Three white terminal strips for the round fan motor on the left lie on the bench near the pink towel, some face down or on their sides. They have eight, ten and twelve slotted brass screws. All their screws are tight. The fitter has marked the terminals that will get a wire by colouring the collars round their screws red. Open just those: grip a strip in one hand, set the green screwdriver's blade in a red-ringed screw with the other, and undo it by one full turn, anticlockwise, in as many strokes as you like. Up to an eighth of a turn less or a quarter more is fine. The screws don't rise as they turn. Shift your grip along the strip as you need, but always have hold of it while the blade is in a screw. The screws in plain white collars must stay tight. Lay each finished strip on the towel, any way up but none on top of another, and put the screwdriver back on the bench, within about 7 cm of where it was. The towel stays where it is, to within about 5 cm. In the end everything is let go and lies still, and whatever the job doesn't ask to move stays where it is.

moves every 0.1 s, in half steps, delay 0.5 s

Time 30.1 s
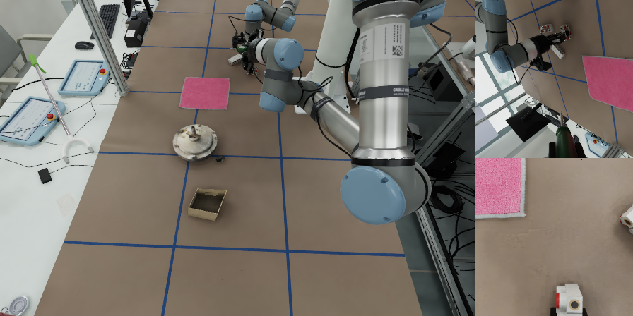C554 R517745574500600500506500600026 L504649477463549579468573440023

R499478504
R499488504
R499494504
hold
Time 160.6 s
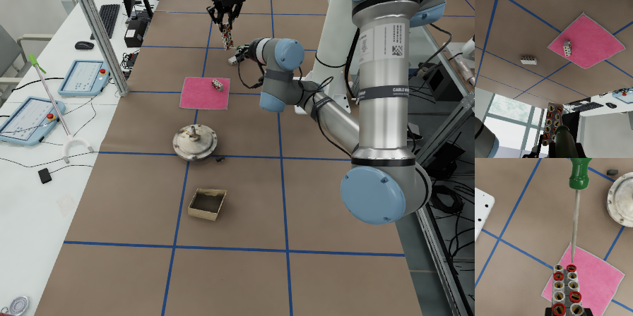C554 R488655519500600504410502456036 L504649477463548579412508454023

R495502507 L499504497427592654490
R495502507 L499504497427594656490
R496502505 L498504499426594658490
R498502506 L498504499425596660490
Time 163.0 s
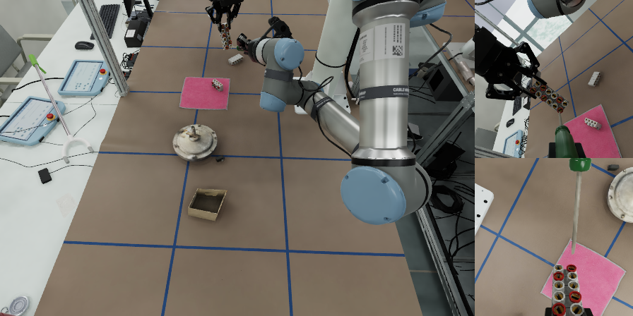C554 R486657522500600504410502456036 L504649477463548580565574485023

L500504500470538563490
L500502500483522534490
L500502500491510518490
L500502500495504507490
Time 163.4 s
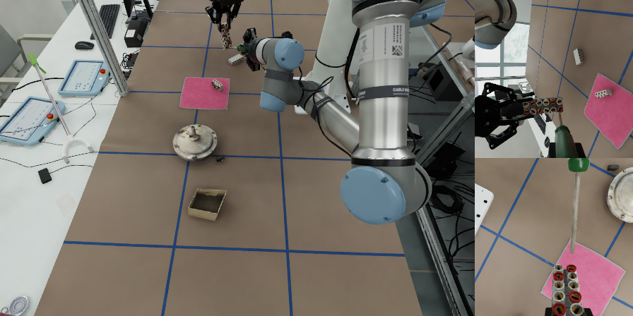C554 R486657522500600504410502456036 L504649477463548579506587451023

hold
hold
hold
hold
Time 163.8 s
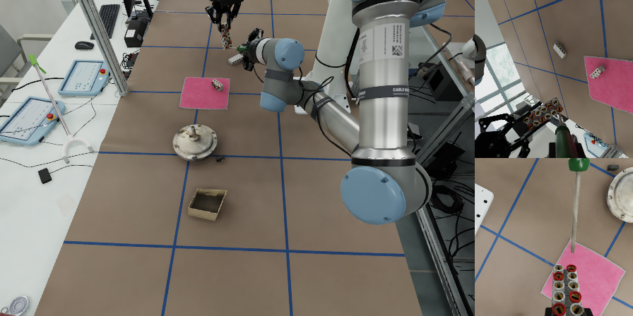C554 R486657522500600504410502456036 L504649477463548579470575441023

R498502499
R495508502499494502490
R490518503500484504490
R485530507504472508490
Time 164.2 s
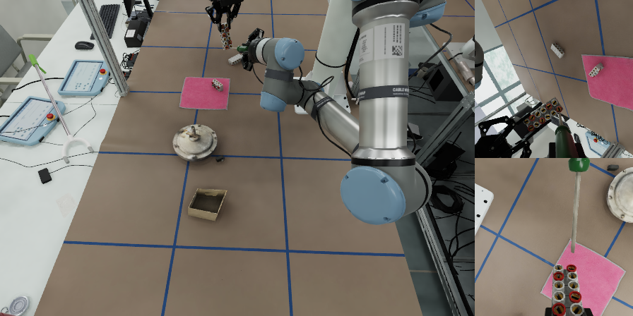C554 R486657522500600504410502456036 L504649477463549579467573440023

R479542509505460510490
R474554512508450514490
R469564514509440516490
R466572517513430518490
R463578518516422521490
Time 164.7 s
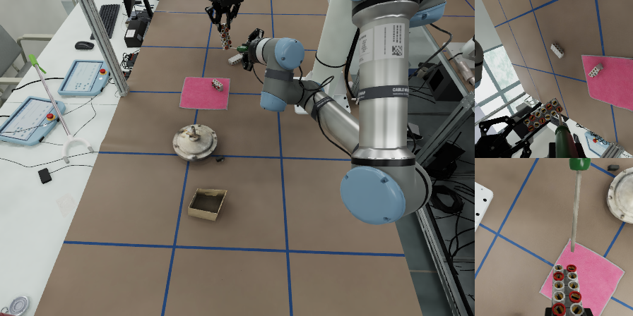C554 R485658522499600504411501454036 L504649477463549579468573440023

R461584518519414522490
R461586519521408523490
R459588519525404524490
R461588519530402524490
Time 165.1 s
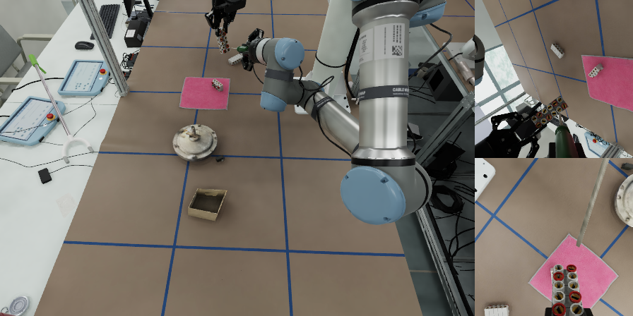C554 R482664524493600506422498438036 L504649477463549579468573440023

R463586520531400525490
R465584519536400524490
R467580520538402525490
R471574519540404525490
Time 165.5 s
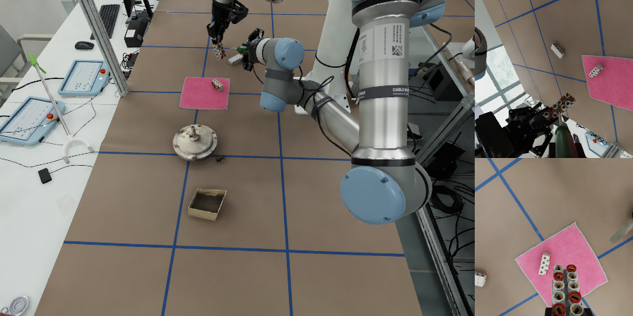C554 R477673526481598509448498415036 L504649477463549579468573440023

R474568518542408524490
R478562518542412524490
R483556517543418522490
R487550517543424522490
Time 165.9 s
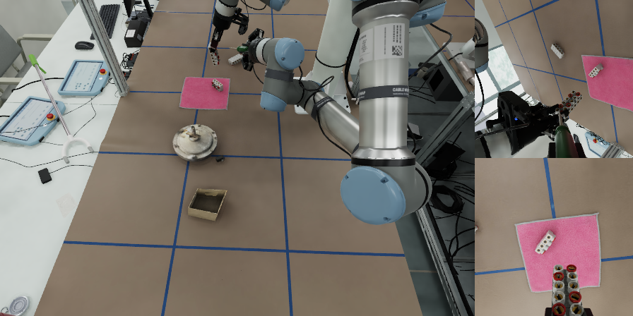C554 R472684529467594510486506401036 L504649477463549579468573440023

R490544515539432521490
R493538514538440518490
R495530513534448517490
R498524512529456513490
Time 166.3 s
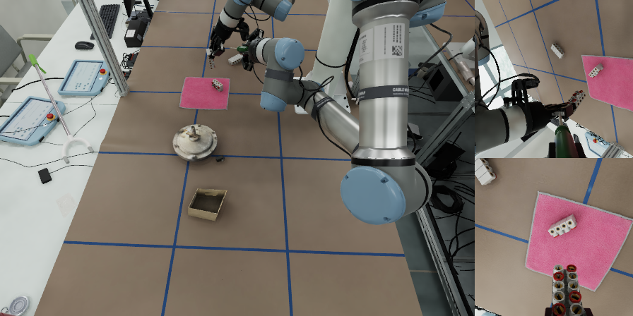C554 R469692531453588510523523406036 L504649477463549579468573440023

R499518508524464511490
R500514506516474508490
R501508503511484506490
R502504501506490502490
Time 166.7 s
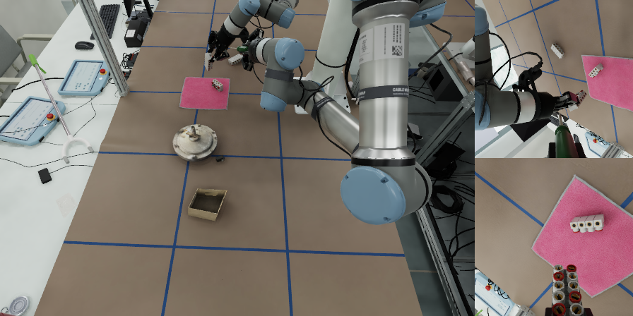C554 R467698533443582510546541421036 L504649477463549579468573440023

hold
hold
hold
hold
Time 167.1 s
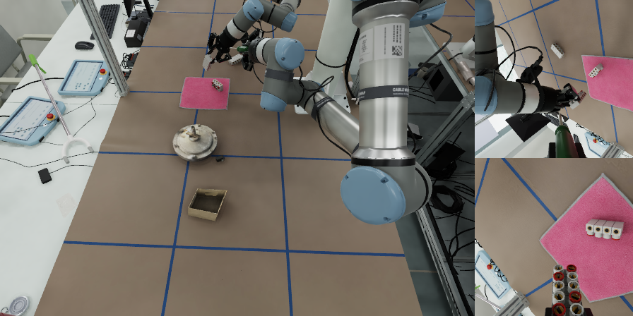C554 R467701535438578509555552434036 L504649477463549579468573440023

R503502499502498501490
R500508496506496500490
R496514492513490500490
R493524489523482502490
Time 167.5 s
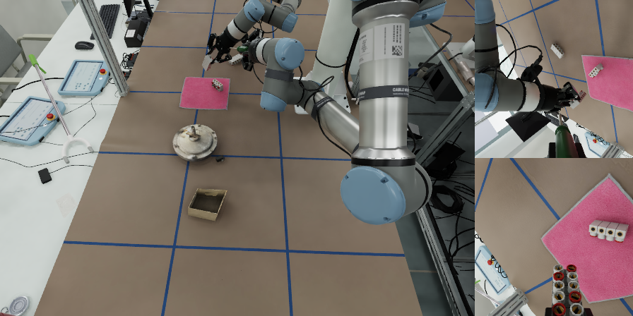C554 R466701535437577508557553437036 L504649477463549579468573440023

R491534484532474501490
R489542479542464501490
R486550474551458500490
R486558469558450498490
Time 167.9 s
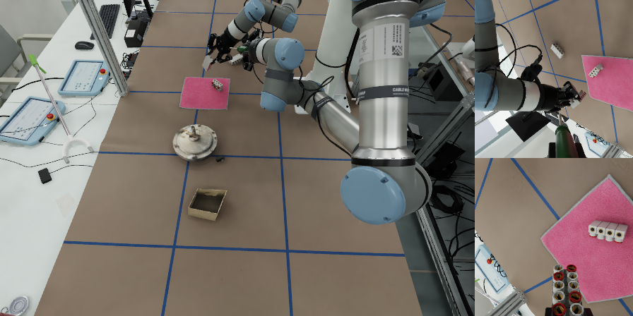C554 R467701535437577508558554438036 L504649477463549579468573440023

R487564467565446497490
R487568465572440495490
R490572464579438493490
R491572462582434492490
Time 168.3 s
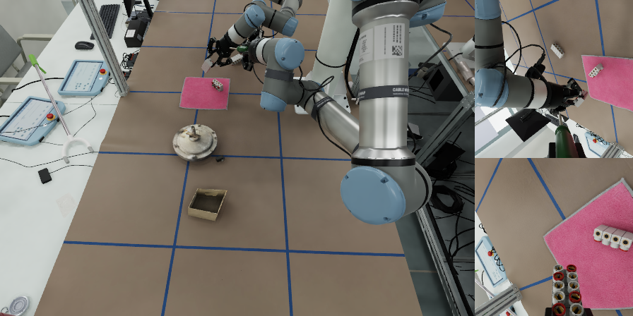C554 R466705533435576511563561452036 L504649477463549579468573440023

R493574461586432492490
R495572462587432490490
R499570463590432489490
R501568464590434489490
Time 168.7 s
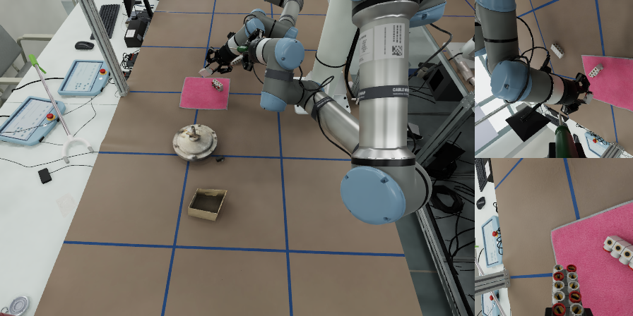C554 R465713529433573516571569484036 L504649477463549579468573440023

R504564467588436488490
R506560468586440487490
R507556470582444486490
R508550473576448486490
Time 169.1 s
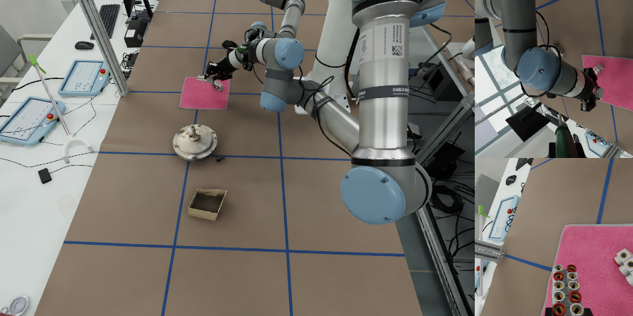C554 R464722525430568522572564528036 L504649477463549579468573440023

R507544475569454487490
R508536478562458489490
R507530481553464490490
R506522485543472493490
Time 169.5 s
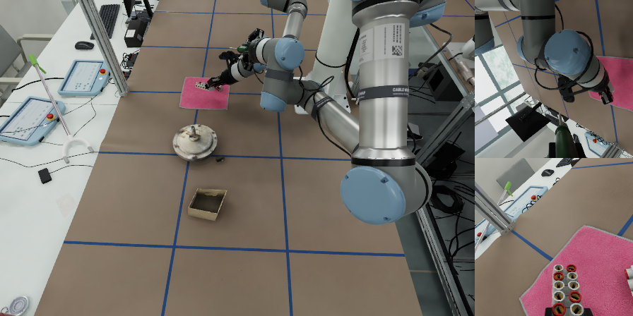C554 R464730521427563527561542567036 L504649477463549579468573440023

R504516489532480495490
R501510492520488497490
R500504494511494498490
R500502496504496500490
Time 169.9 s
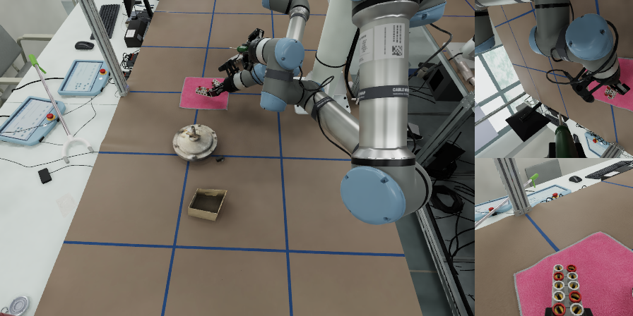C554 R466736519425559530547516587036 L504649477463549579468573440023

R499500497
R499498497
hold
hold
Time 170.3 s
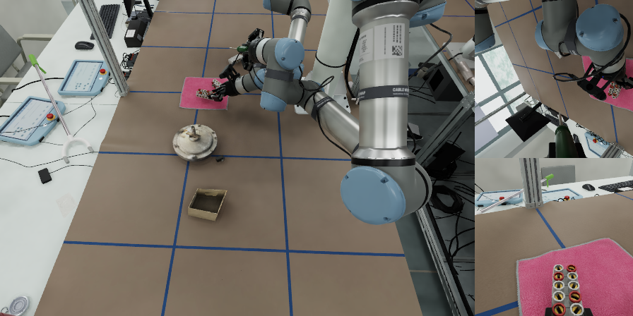C554 R466738517423556531538501592036 L504649477463549579468573440023

hold
hold
R500516500
R500546500
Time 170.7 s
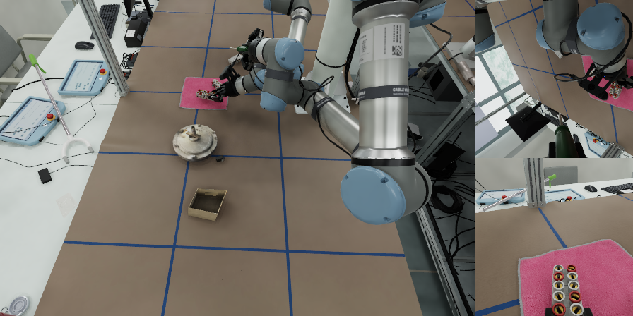C554 R466738517423556531537500593036 L504649477463549579468573440023

R499560502
R501552498
R501536498
R501520498
R501510498
R501506498
hold
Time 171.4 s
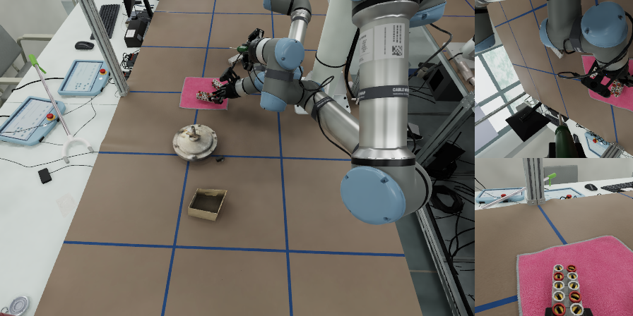C554 R466742517423556531537500593036 L504649477463549579468573440023

hold
hold
hold
hold
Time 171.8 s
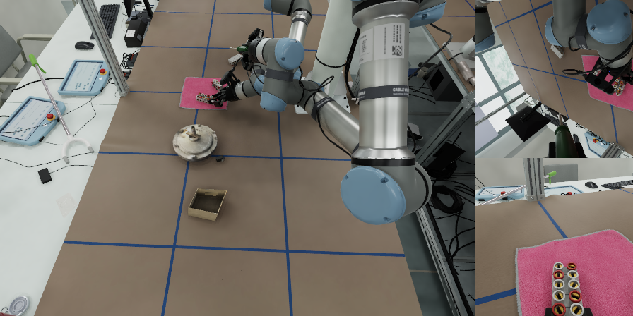C554 R466746517423556531537500593036 L504649477463549579468573440023

R502498501500500500524
R502498501500500500524
R502498501500500500524
R500498500500500500524
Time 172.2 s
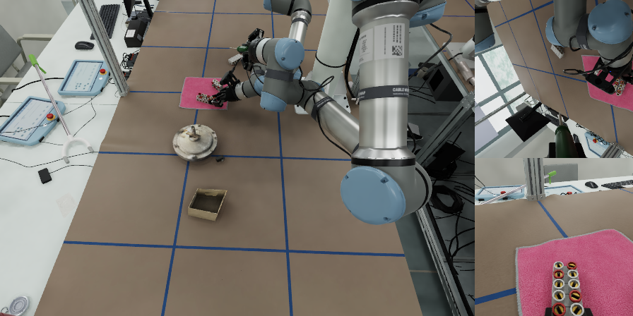C554 R466746517423556531537500593036 L504649477463549579468573440023

R502492501500500500524
R506484500502502501510
R509476499
R511470498
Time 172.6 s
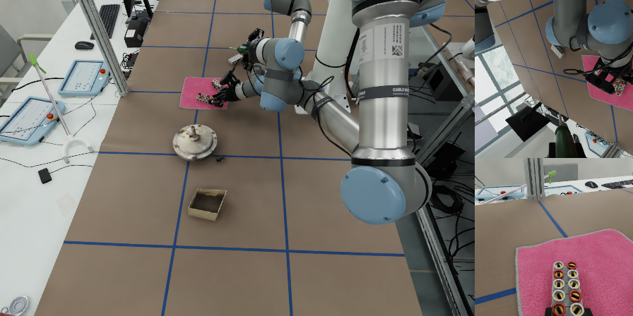C554 R466746517423556531537500593036 L504649477463549579468573440023

R512466496
R512466496
R515464495
R515464495
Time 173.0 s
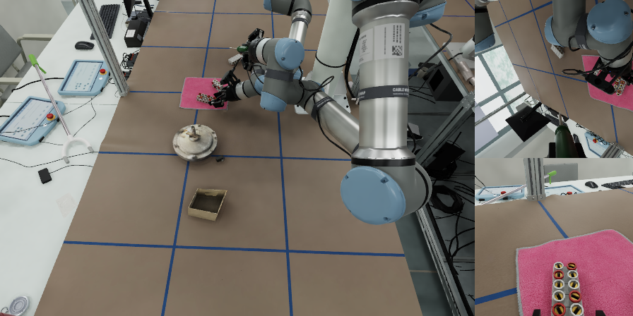C554 R467745516423556531537500593060 L504649477463549579468573440023

R510474495
R507482498
R503490499
R500496500
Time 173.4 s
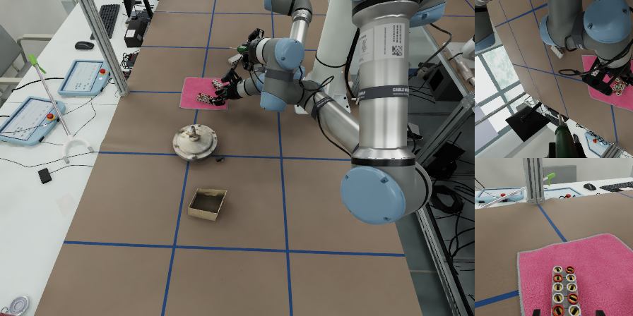C554 R468741516423556532538500593060 L504649477463549579468573440023

hold
hold
hold
R496498505498496499500
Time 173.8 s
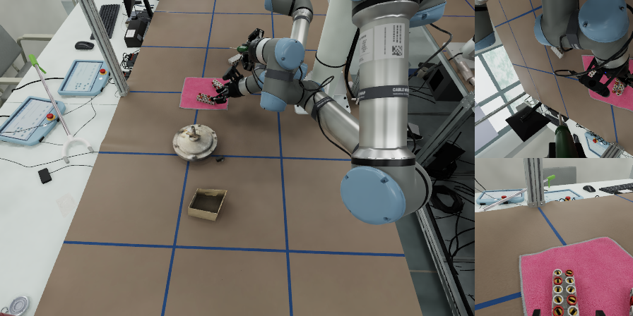C554 R470737515423556532538500593060 L504649477463549579468573440023

R491492518497488501500
R483478539494478504500
R477456562490468509500
R473426588488460515500
R476396611489456519500
R482374622489456524500
R489368620491462524500
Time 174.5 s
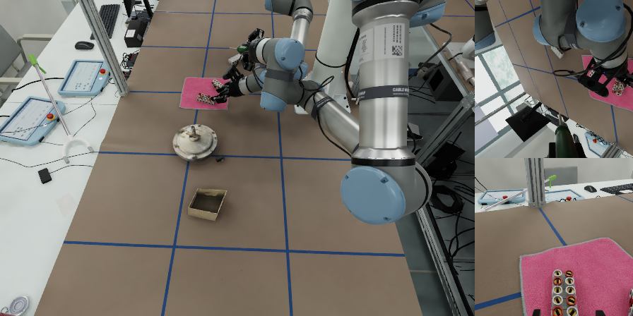C554 R470737516423556530536500593060 L504649477463549579468573440023

R495384600492472521500
R497416571494482515500
R498446544497490509500
R498470523498494506500
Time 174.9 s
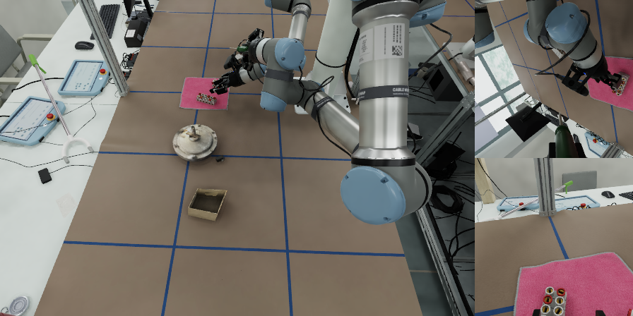C554 R467730525417553515521506598060 L504649477463549579468573440023

R498484512
R498492506
R497494503
R497496501
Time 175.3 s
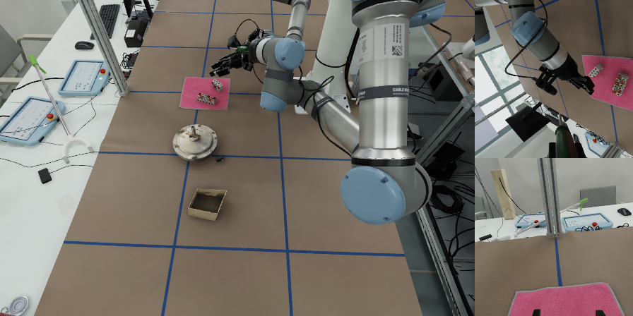C554 R467717537411546502508510599060 L504649477463549579468573440023

hold
hold
hold
hold
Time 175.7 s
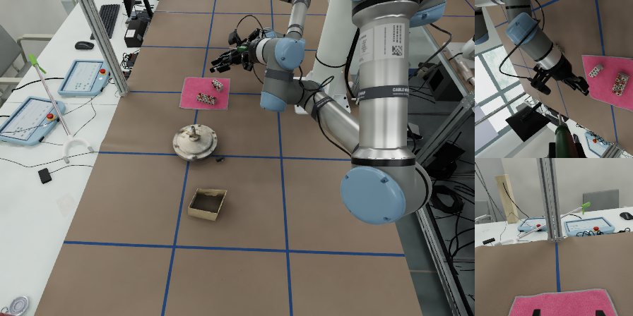C554 R467714539410544500506511599060 L504649477463549579468573440023

R503510510501498496500
R511534540505492491500
R523568588511482483500
R541598641515470471500
R563618690520458465500
R589618730522444457500
R577588687519452467500
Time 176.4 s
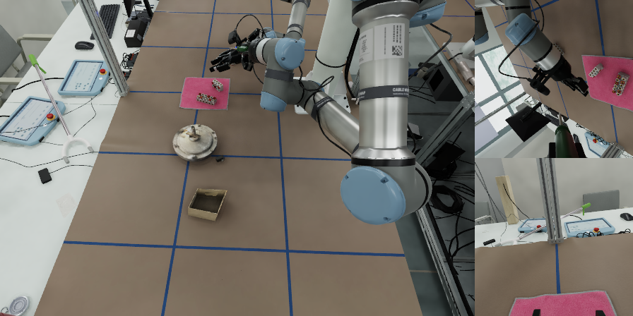C554 R466714539410544500505511599060 L504649477463549579468573440023

R599570699519444467500
R619544707516436468500
R645520718516426468500
R621508673511440476500
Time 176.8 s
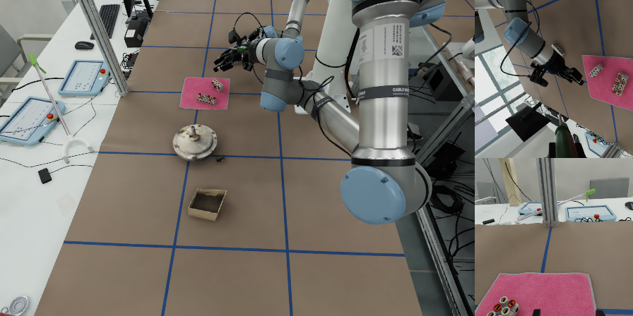C554 R470725554416553493495505600060 L504649477463549579468573440023

R630484666510436480500
R630466649508440484500
R626458632506442485500
R606458606504452489500
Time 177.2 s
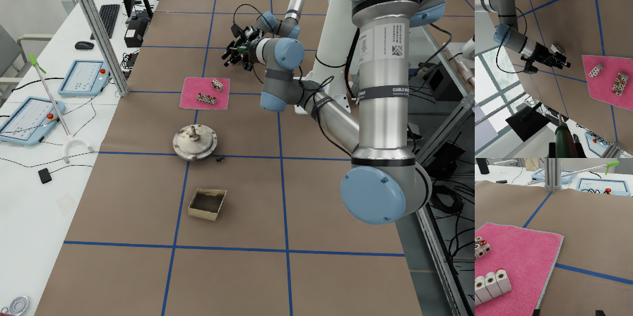C554 R482735579428566480473499596060 L504649477463549579468573440023

R574468570503468493500
R545478540501480496500
R524488522501490498500
R511494511
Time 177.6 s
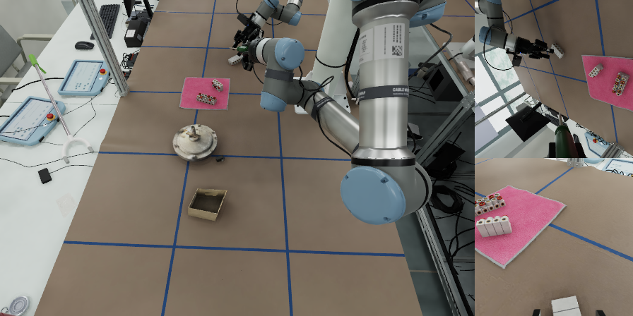C554 R497734600442574466448499585060 L504649477463549579468573440023

R507498505
R504500501
hold
hold
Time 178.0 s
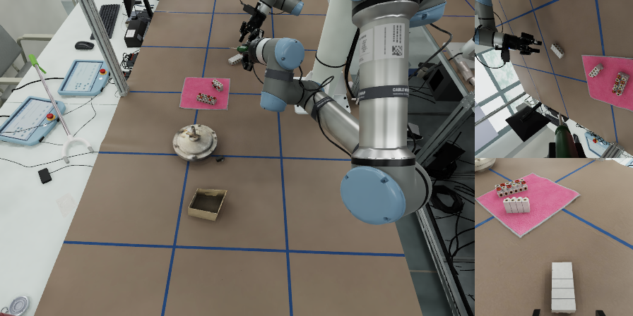C554 R507730610451577458435500576060 L504649477463549579468573440023

hold
hold
R486524486
R450574456
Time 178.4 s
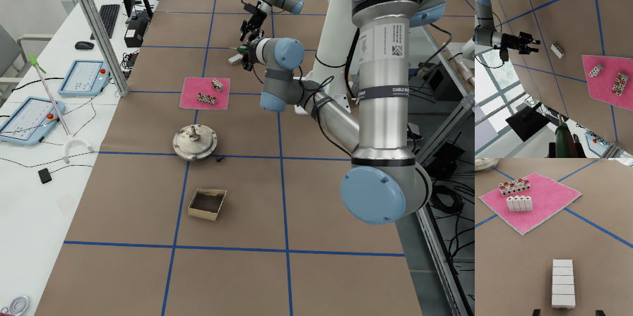C554 R508730611452577458434500575060 L504649477463549579468573440023

R414620423
R402628414
R418600429
R444564451
R467534473
R481516487
R489508494
R494502498
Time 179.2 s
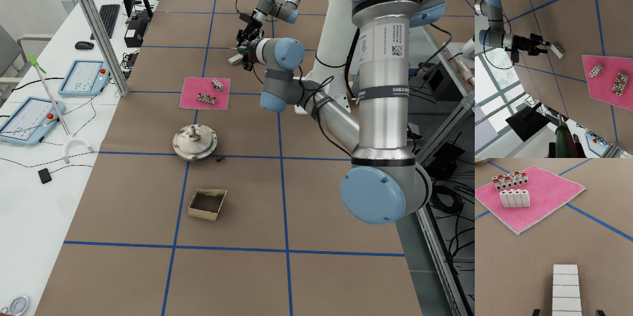C554 R501741604452577458434500575060 L504649477463549579468573440023

hold
hold
R501498503
R503498503
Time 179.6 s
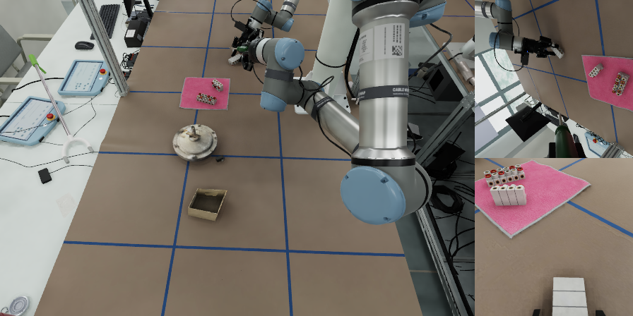C554 R496747600452577458434500575060 L504649477463549579468573440023

R503498503
hold
hold
hold
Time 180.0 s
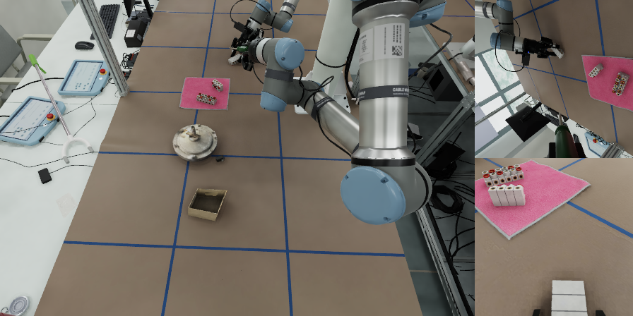C554 R495747599452577458434500575060 L504649477463549579468573440023

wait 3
R501500498500502500460
R499500497500502500460
R499500497500502500460
hold
R499500497500500500460
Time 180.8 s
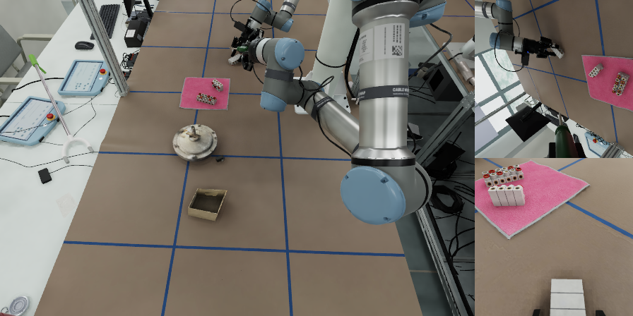C554 R495747600452577458434500575060 L504649477463549579468573440023

R501498498500500500462
R500500500500500500463
R500500500500500500463
R500490500500500500463
